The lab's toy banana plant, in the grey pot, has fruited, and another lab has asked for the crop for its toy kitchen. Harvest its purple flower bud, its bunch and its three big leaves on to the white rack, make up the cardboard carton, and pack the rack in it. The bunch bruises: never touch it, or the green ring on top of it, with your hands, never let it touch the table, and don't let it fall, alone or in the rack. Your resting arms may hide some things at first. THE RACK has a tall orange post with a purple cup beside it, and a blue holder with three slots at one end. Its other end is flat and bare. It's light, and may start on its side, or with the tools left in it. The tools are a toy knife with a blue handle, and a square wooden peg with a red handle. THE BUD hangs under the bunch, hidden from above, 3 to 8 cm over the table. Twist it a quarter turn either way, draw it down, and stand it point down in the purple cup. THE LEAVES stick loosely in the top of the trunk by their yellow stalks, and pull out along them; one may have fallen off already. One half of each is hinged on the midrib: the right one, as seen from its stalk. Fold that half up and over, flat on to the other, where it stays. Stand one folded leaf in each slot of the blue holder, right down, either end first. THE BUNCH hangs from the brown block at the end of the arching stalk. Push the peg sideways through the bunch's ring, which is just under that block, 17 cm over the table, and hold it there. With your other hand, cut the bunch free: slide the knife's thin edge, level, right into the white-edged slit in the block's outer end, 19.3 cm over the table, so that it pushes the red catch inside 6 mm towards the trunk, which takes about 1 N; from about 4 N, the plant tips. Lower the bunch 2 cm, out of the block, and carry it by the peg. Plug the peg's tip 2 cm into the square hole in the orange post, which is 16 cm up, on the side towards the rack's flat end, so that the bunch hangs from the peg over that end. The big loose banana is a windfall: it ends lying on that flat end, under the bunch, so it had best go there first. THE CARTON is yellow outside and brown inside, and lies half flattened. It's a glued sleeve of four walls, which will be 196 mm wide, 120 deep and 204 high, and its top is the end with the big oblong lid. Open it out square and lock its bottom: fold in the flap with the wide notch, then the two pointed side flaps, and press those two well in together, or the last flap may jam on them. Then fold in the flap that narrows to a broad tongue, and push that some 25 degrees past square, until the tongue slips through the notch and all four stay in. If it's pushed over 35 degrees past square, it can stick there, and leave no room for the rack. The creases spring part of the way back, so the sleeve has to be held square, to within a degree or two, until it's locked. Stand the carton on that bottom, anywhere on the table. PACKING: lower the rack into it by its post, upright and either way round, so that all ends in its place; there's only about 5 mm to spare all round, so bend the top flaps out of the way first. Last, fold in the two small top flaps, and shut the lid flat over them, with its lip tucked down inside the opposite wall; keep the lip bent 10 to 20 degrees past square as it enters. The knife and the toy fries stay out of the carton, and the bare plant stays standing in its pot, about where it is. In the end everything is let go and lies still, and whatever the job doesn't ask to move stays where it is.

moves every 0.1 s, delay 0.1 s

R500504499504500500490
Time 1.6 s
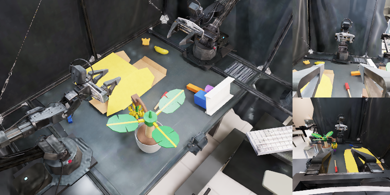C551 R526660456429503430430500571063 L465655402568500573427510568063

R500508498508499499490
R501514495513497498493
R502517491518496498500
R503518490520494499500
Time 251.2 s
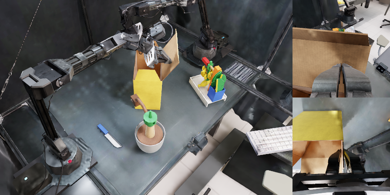C551 R498682464544590498506500600002 L523664426583555508490501600000

L526526498
L517518499
L509510499
L493492501
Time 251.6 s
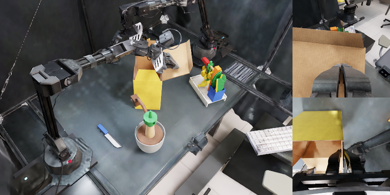C551 R498682464544590498506500600002 L530670425583555508490501599000

L483479501
L474469504
L476470507
L469477508502500501500
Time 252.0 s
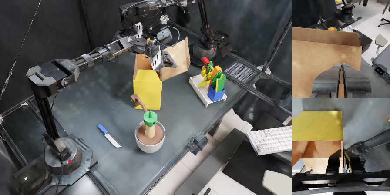C551 R498682464544590498506500600002 L527665424583556506492502600000

L462482505501502503500
L459484505501503504500
L456493505501503506500
L456502503502505507500
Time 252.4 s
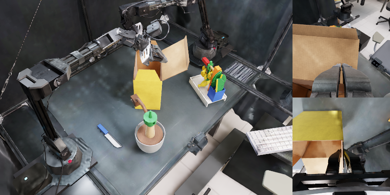C551 R498682464544590498506500600002 L516660425581559503495503600000

L458506502502506508500
L464509501501504507500
L473513499500503505500
L481516497500502504500
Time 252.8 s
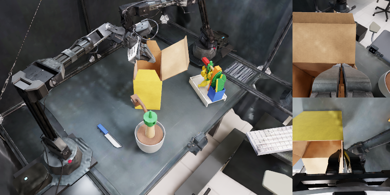C551 R498682464544590498506500600002 L504661425577564498502501600000

L486517498
L487514498
L489512499
L490511500500500501500
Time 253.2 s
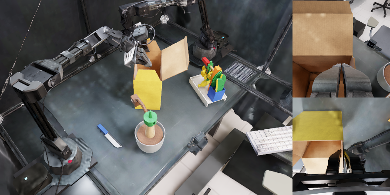C551 R498682464544590498506500600002 L501666423575566496504501600000

L490510500
L490509500500500502500
L490510500
L491508501
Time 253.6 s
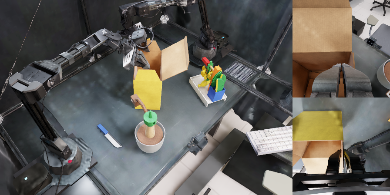C551 R498682464544590498506500600002 L500669423574567496505501600000

L492505501
L494503502
L494503501
L494502502
L495502502
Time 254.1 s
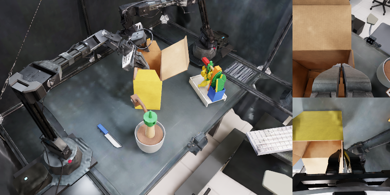C551 R498682464544590498506500600002 L499670422574567495505501600000

L495503502
L497502501
hold
hold
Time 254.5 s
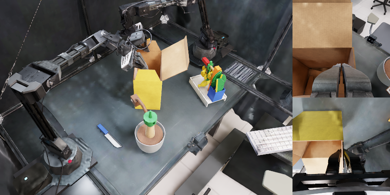C551 R498682464544590498506500600002 L498670423574568496505501600000

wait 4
R500500500500500501525
R500499501500500501525
R500500500500500500518
hold
